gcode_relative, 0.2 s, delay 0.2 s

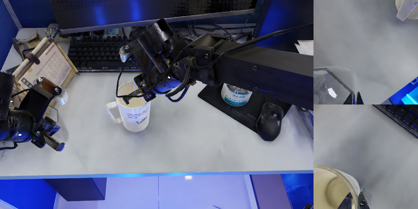R 351 1 148, 44 37 -82, 58 -82 -7, 8. L 259 209 132, 45 -29 -85, -60 -80 -4, 4. Camera -41 -6 627, 58 -3 -81, -6 -100 0

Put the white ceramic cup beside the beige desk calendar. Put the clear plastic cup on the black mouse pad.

T1 G91 G1 X6.7 Y28.5 Z0.3 A-0.2 B0.0 C2.4 S0.0
T2 G91 G1 X-5.7 Y6.7 Z0.7 A0.0 B0.0 C0.0 S0.0
